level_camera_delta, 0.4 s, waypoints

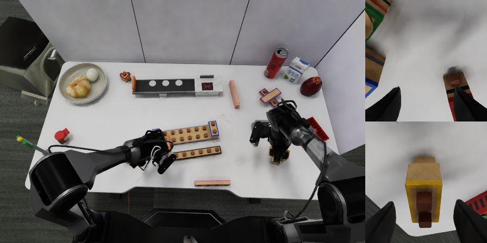R 327 749 236, 32 94 -13, 36 1 93, 54. L -148 789 238, -33 93 17, -62 -7 -78, 49. Camera 859, -1 91 42, 100 1 0

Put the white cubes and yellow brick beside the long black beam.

R500500500500500500501 L471500488509478507501
